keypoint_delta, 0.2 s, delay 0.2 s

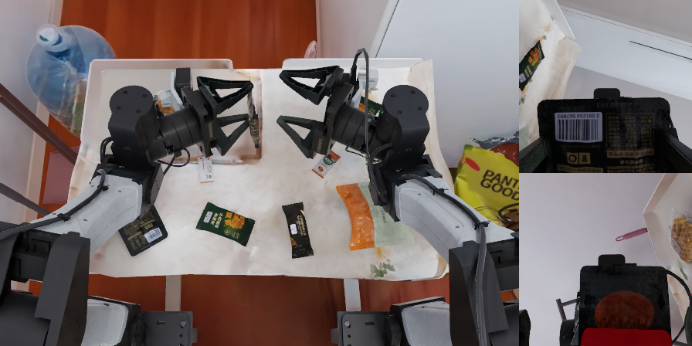R 37 669 343, -87 12 48, -3 96 -28, 97. L -30 685 345, 87 15 47, 0 -95 30, 70. Camera 864, -1 95 32, 100 1 0

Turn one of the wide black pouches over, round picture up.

R500500500500495501499504499 L500494500501500495502491501
